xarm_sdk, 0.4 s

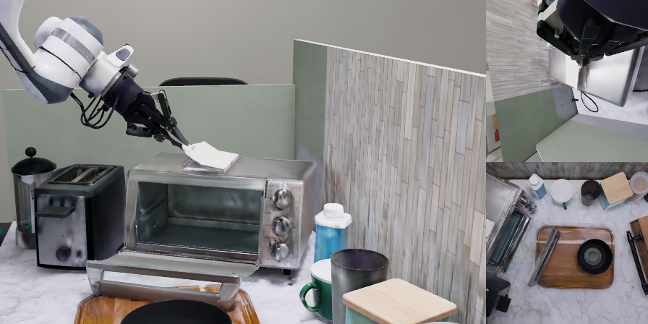R 535 430 249, 75 -2 -66, -63 28 -72, 9. Camera 410 -976 551, 18 96 -24, 98 -18 1
arm.set_servo_cartesian([534.5, 429.8, 249.1, -132.5, 11.2, -101.8])
arm.set_gripper_position(87)

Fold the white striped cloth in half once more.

arm.set_servo_cartesian([532.9, 432.4, 246.9, -133.3, 10.6, -102.5])
arm.set_gripper_position(0)
